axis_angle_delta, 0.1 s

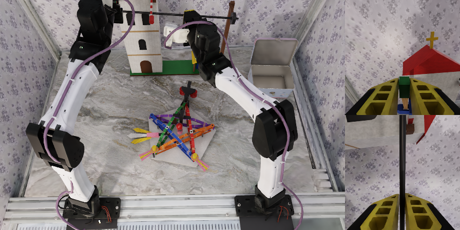R 550 -45 377, 96 26 4, -2 -9 100, 6. L 542 199 466, 100 1 1, 1 -99 -10, 13. Camera -152 2 953, 49 1 -87, -1 -100 -2

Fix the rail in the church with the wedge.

right position: 0.0 0.0 0.0; gripper: 0.0
left position: 0.1 0.1 -0.6; rotation: -0.58 0.82 0.04 0.2; gripper: 0.0
